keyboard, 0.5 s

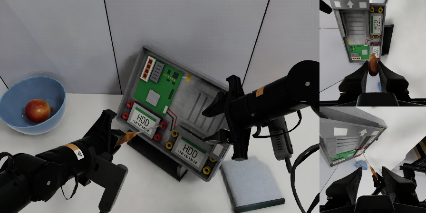R 94 495 325, -57 80 20, -5 21 -98, 52. L -102 534 319, 41 63 66, -40 77 -50, 24. Camera 774, -2 79 61, 100 2 0

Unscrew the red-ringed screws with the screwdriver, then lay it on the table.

L> d5 f5 w4 x24
